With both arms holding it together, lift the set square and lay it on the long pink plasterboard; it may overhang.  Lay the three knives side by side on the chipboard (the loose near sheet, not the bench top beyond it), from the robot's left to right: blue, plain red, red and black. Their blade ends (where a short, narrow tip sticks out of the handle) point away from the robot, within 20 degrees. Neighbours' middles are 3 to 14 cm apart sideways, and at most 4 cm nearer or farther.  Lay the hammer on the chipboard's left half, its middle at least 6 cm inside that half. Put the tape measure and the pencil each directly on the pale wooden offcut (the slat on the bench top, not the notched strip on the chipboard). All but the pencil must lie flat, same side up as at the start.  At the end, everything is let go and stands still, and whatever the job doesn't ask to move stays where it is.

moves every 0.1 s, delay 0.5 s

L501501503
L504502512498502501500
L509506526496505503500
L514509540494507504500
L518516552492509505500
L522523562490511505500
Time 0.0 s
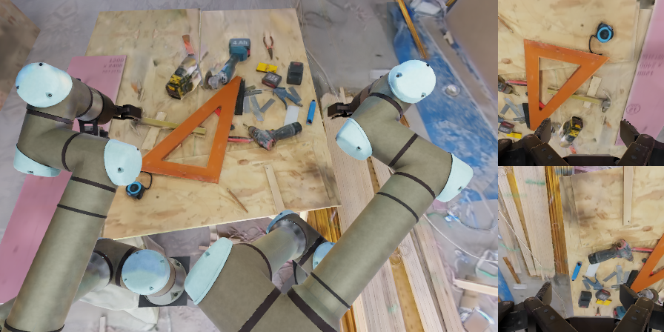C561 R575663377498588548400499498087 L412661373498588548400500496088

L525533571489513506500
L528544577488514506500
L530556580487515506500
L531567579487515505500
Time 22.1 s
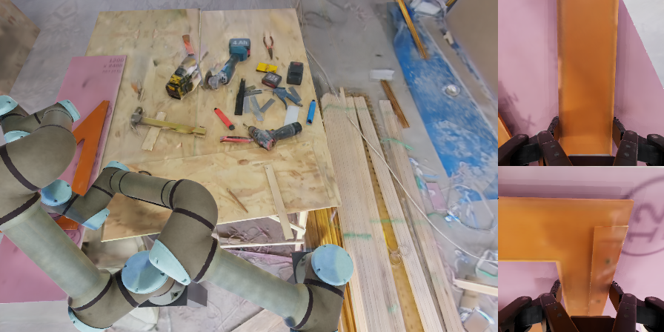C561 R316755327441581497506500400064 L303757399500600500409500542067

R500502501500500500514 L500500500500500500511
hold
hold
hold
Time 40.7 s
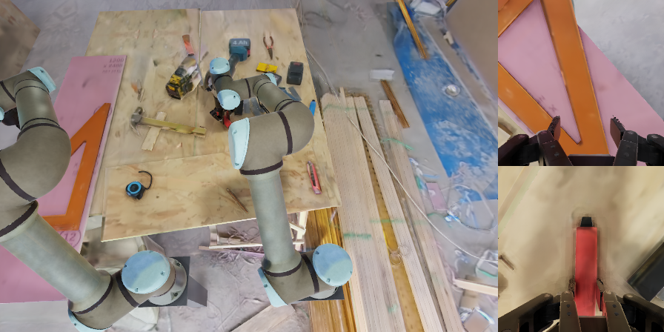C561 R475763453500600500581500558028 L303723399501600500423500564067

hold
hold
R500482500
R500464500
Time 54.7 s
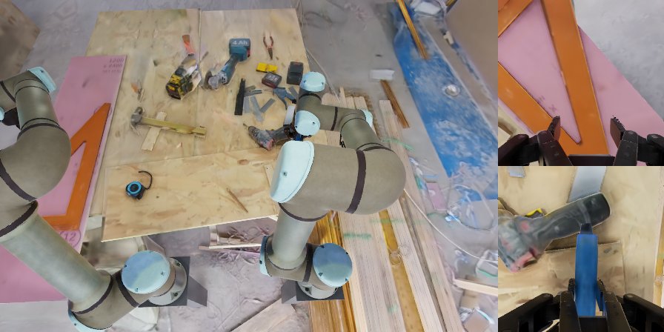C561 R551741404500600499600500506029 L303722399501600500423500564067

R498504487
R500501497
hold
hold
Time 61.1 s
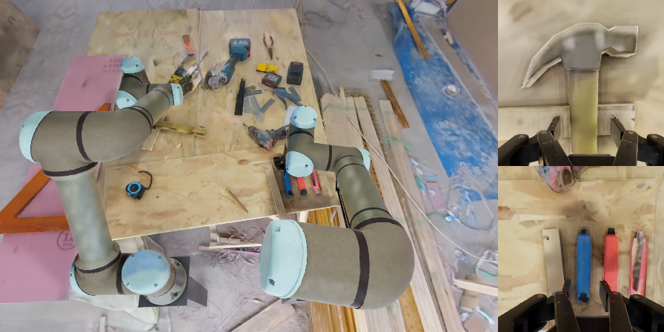C561 R542740372500600499599500513040 L397757446500600499523501597067

L500503500501500500460
L500502500500500500460
L500501499500500500460
L500499500500500500460
L500499500500500500461
L500499500500500500461
L500499500500500500461
hold
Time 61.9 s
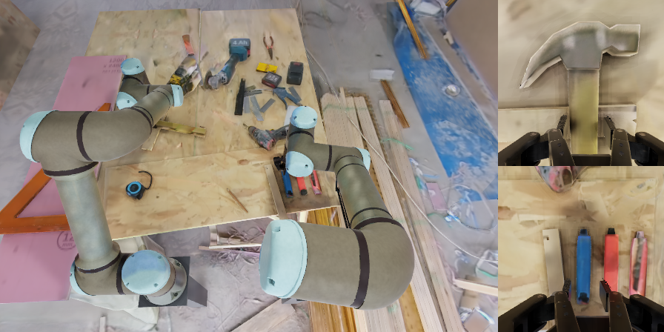C561 R542740372500600499599500513040 L397758446500600500523500597045

hold
hold
hold
L500485500
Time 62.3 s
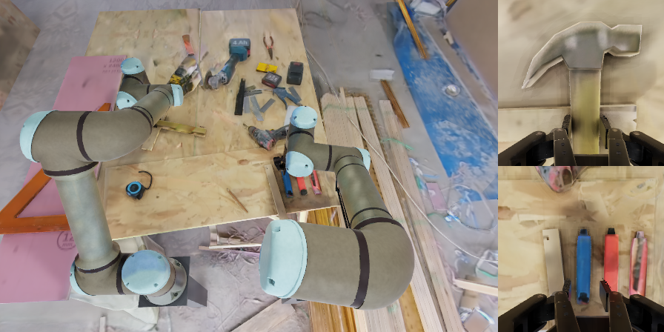C561 R542740372500600499599500513040 L397758446500600499523501597040

L500470500
L500457501
L500457501
L504457488500492500490
L509458475500484500490
L508472478500486500490
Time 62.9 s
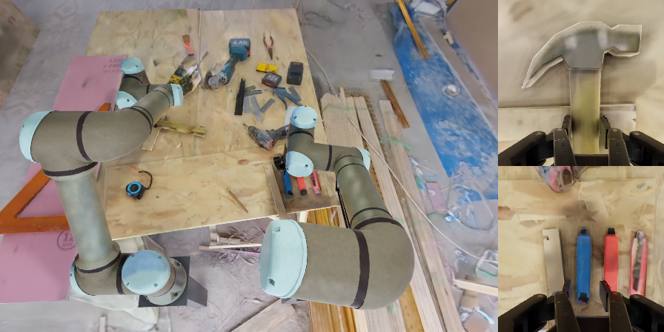C561 R542740372500600499599500513040 L397756446500600499523501597040

L504488491501494500490
hold
hold
hold
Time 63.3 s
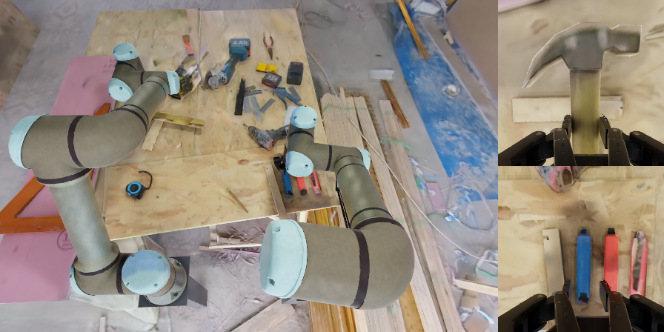C561 R542740372500600499599500513040 L398741444500600499518501598040

hold
L502498498
L507496492500497500490
L516493483499494500490
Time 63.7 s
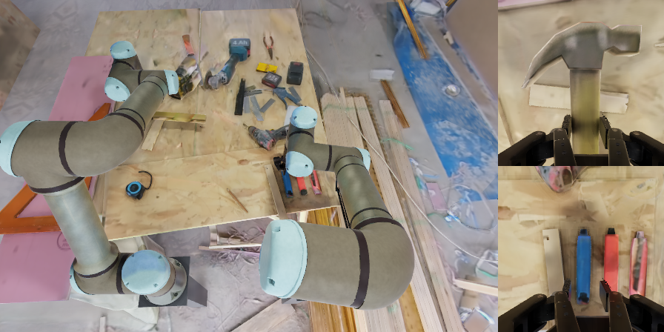C561 R542740372500600499599500513040 L399736440500600500509500600040

L523490473499491500490
L530488463500489500490
L533488454500486500490
L536488446500484500490
L535490439499483500490
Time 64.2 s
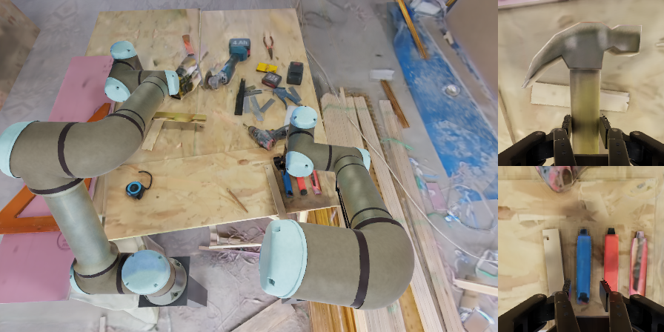C561 R542740372500600499599500513040 L401735438500600500507500600040

L534494433500482501490
L532498429500481501490
L528503426500480501490
L523508425500480500490
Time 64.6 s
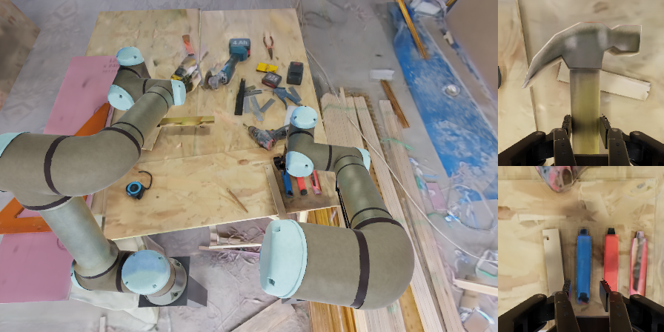C561 R542740372500600499599500513040 L411731424500600499492501600040

L518513426500480500490
L513517428500481501490
L509520433500481501490
L504523439500483501490
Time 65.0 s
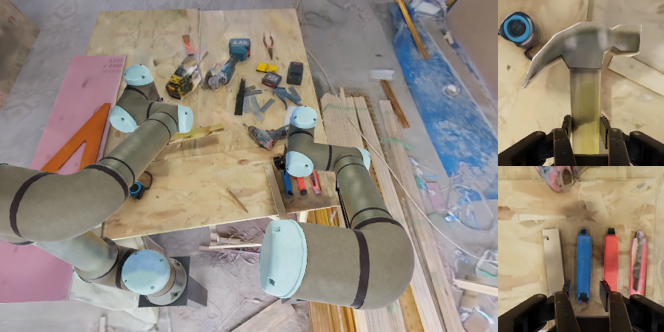C561 R542740372500600499599500513040 L422729399499600499469501595040

L502523446500484500490
L500522454499487500490
L499520463500489500490
L498516474500492501490
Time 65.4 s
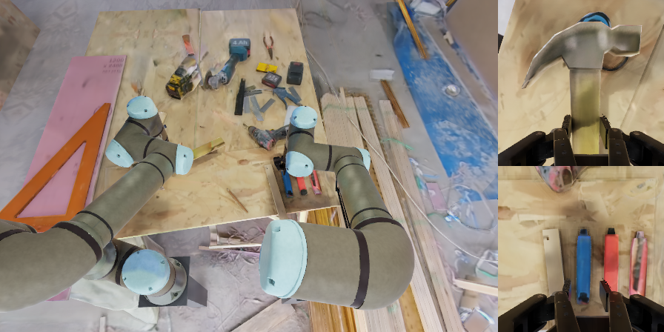C561 R542740372500600499599500513040 L427733372499600499447501585040

L499510484500495501490
L500504494
L500502498
hold
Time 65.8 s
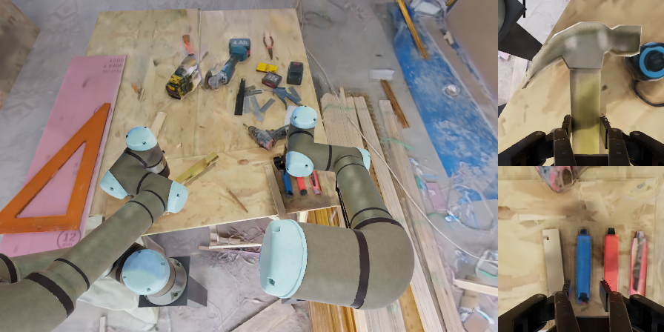C561 R542740372500600499599500513040 L427741353499600498431500573040

hold
hold
L500512500
L500531500
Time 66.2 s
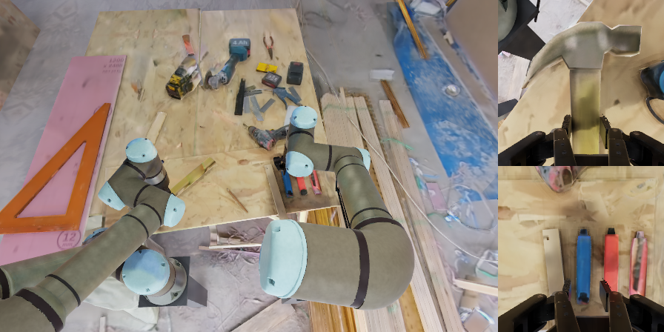C561 R542740372500600499599500513040 L427744347498600498427500569040

L499538499
L499525498
L500507499
hold
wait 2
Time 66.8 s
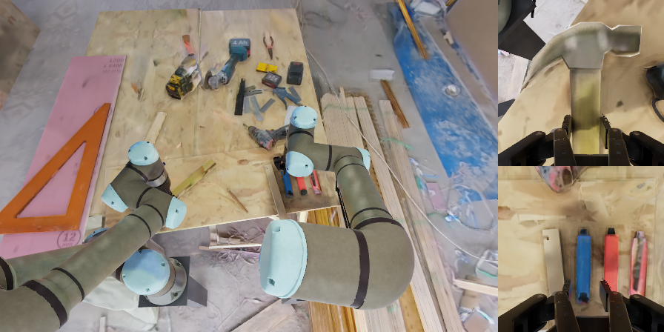C561 R542740372500600499599500513040 L427751347498600498427500569040

hold
L500500500500500500518
L500500500500500500518
L500500501500500500518
L500500500500500500512
hold
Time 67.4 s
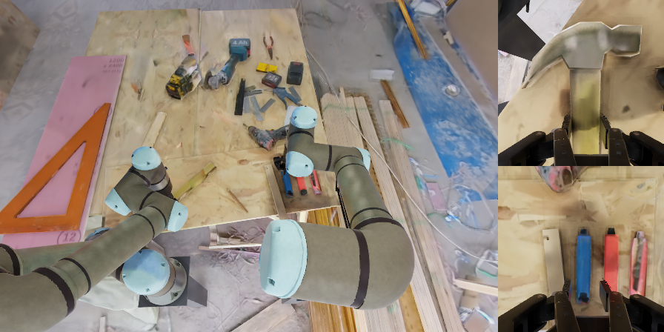C561 R542740372500600499599500513040 L427755347498600498427500569040

hold
hold
hold
hold
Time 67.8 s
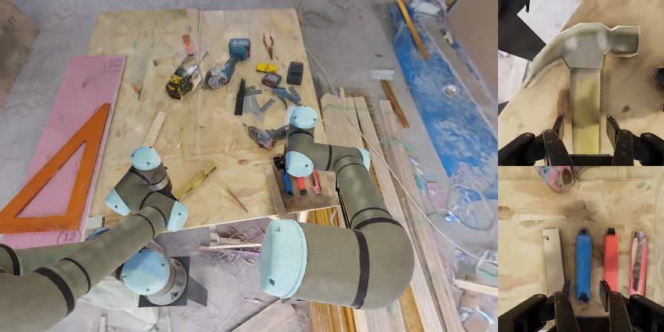C561 R542740372500600499599500513040 L427755347498600498427500569058

hold
hold
L500480500
L500459500
L488442506502500498529
L475442510503500497529
L477463508503500498528
L490484504501500499515
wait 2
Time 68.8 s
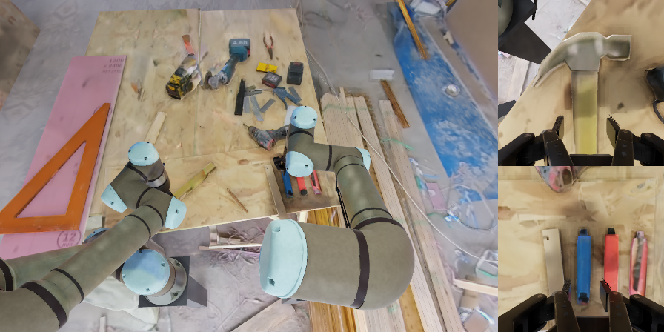C561 R542740372500600499599500513040 L426746347498600498427500569058

hold
hold
hold
hold
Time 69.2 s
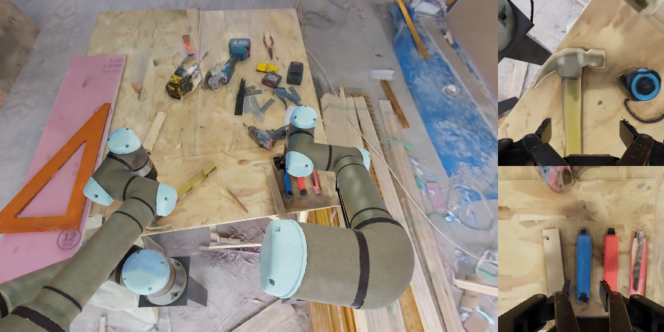C561 R542740372500600499599500513040 L420734349500600500427500569087

hold
L494500504500497500500
L476503512500490500500
L452508521500481500500
L434513523500475500500
L431515518500476500500
L448512509500483500500
L474507503500492500500
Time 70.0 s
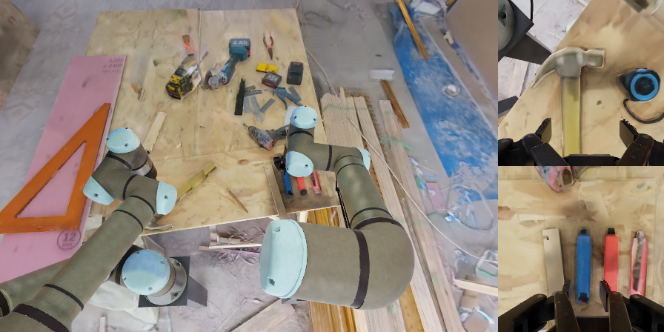C561 R542740372500600499599500513040 L419734350500600500426500567087

L493502500
hold
hold
hold
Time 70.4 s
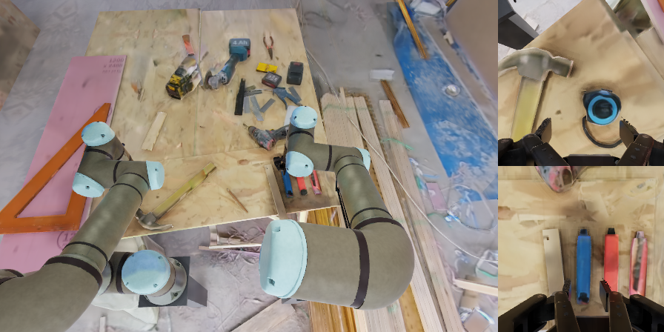C561 R542740372500600499599500513040 L398738358500600500410500544087

hold
L500510502499499500500
L498532504499496500500
L497551503500493500500
L496548499500493500500
L498525498500496500500
L499507499
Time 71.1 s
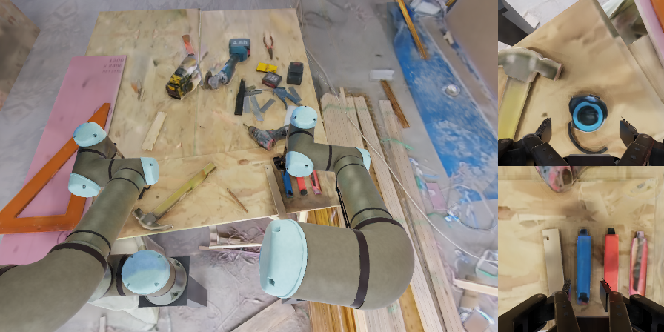C561 R542740372500600499599500513040 L394739359500600500408500540087

hold
hold
hold
L500501499500500500460
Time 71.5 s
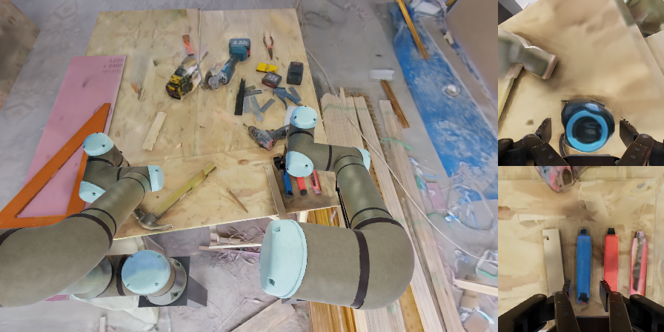C561 R542740372500600499599500513040 L393754360500600500406500533087

L500501499500500500460
L500500500500500500460
L500500500500500500460
L500500500500500500460
L500500501500500500460
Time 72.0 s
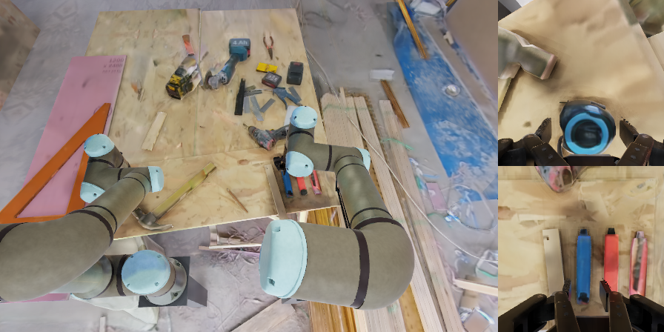C561 R542740372500600499599500513040 L392755360500600500406500533086

L500500501500500500460
hold
hold
hold
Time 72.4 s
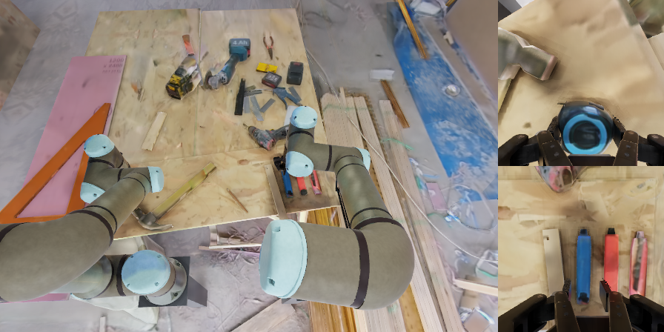C561 R542740372500600499599500513040 L392755359500600500406500533067

hold
L500485500
L501471500
L500459500
L500459500
L500459514500508500490
L500459527500516500490
L500474524500535500490
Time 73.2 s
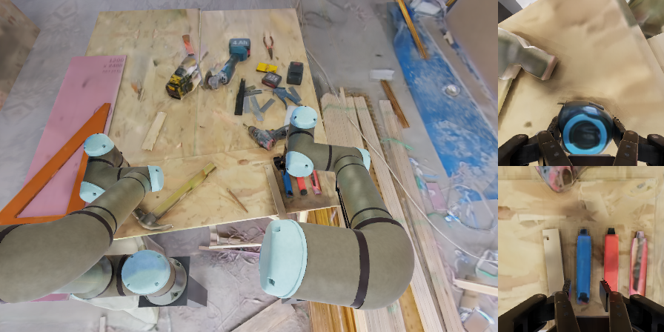C561 R542740372500600499599500513040 L392752359500600500406500533067

L500489510500548500490
L500501499500557500490
L500500500500557500490
L500500500500557500490
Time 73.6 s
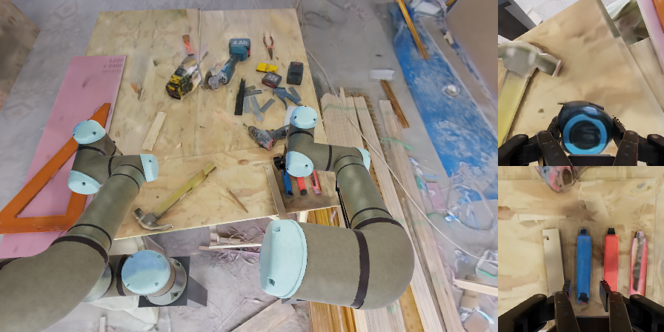C561 R542740372500600499599500513040 L393738362500600500407500538067

L500500500500557500490
L500500500500557500490
L500500500500557500490
L500500500500557500490
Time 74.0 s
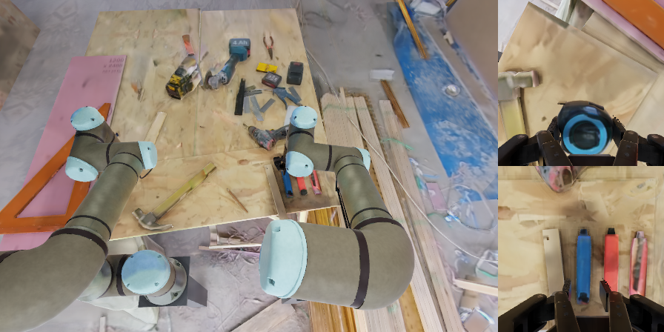C561 R542740372500600499599500513040 L393733366500600500444500583067

L501500500500557500490
L501500500500557500490
L501500500500557500490
L500500499500536500490
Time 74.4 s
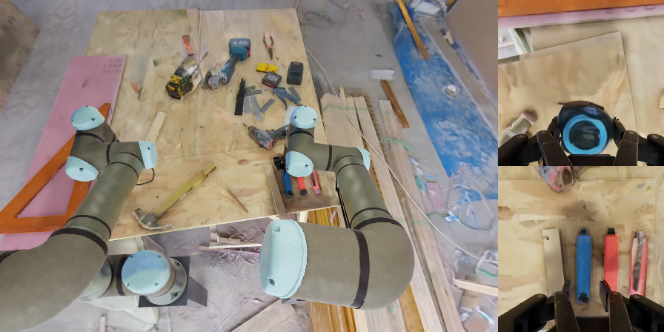C561 R542740372500600499599500513040 L393733366500600500513500599067

L500500499500516500490
hold
hold
hold
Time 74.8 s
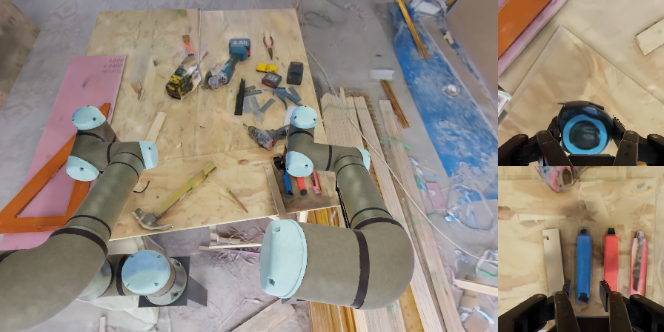C561 R542740372500600499599500513040 L393733366500600499575500566067

L500500506500502500490
L499499524500508500490
L498498550500516500490
L497501573500524500490
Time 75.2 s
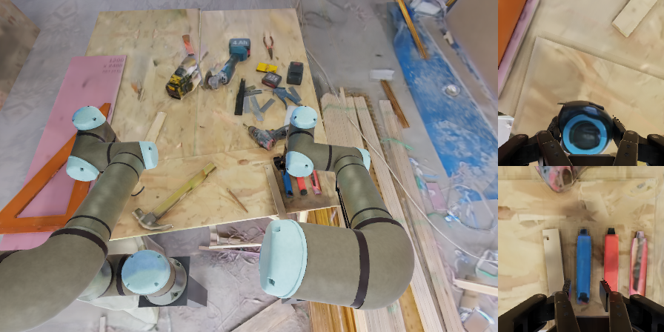C561 R542740372500600499599500513040 L393733366500600499588500547067

L498508587499529500490
L498517593499532500490
L499524591499531500490
L499529581499528500490
L501528565499523500490
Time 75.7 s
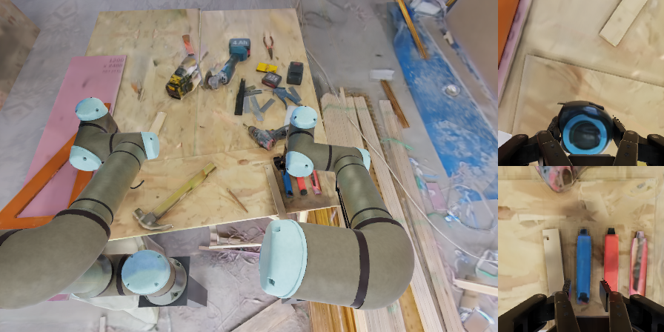C561 R542740372500600499599500513040 L393732377500600499593500535067

L501521542500515500490
L501510519500507500490
L500503505
hold
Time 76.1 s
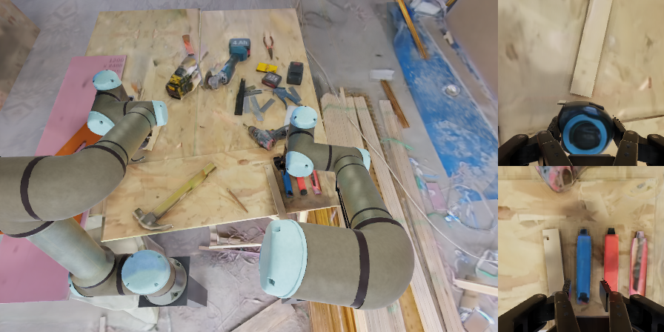C561 R542740372500600499599500513040 L393739410500600498600500498067

hold
hold
L500511500
L500530500
